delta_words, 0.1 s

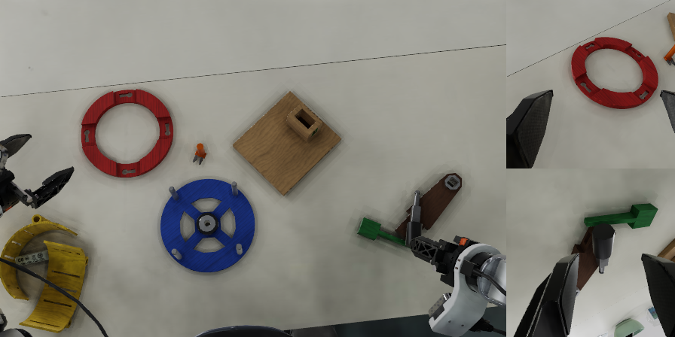R 241 846 112, -31 88 36, -90 -40 20, 44. L -288 831 242, 60 43 67, 79 -16 -59, 82. Camera 919, 0 97 26, 100 0 0

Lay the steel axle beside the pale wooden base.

R left 1 down 1 away 1 tipleft 1 close 1
